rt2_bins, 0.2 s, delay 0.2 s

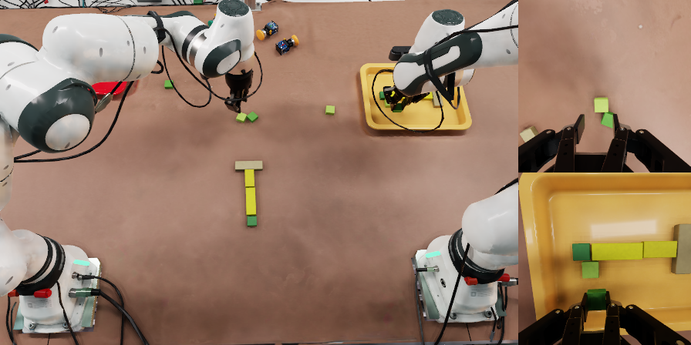R 474 -458 49, -1 -2 -100, -3 -100 2, 27. L 474 39 83, -2 1 -100, 90 -44 -2, 44. Camera -179 -14 1016, 41 0 -91, -2 -100 -1

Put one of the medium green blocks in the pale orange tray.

0 128 128 127 128 128 128 254 128 128 128 128 128 128 128
